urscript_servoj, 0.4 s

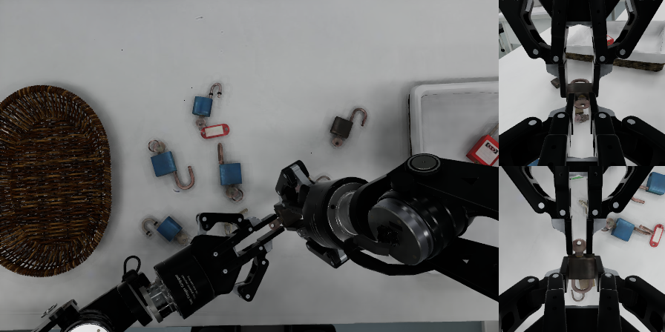R joints 82 -16 -20 83 34 -15 -32, 312 -38 123, 0 34 -94, 86 48 17, 31. L joints -6 18 -39 -91 -10 -6 4, 296 -12 121, 51 -80 -31, -86 -48 -17, 17. Camera 311 5 703, 12 2 -99, 1 -100 -2
servoj([1.4336, -0.2800, -0.3486, 1.4456, 0.5968, -0.2569, -0.5557]) # right
rq_move(165) # right
servoj([-0.0974, 0.3162, -0.6893, -1.5953, -0.1723, -0.0960, 0.0730]) # left
rq_move(207) # left

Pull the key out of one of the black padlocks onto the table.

rq_move(255) # right
servoj([-0.0394, 0.4030, -0.7080, -1.6718, -0.1876, -0.1207, 0.0739]) # left
rq_move(255) # left
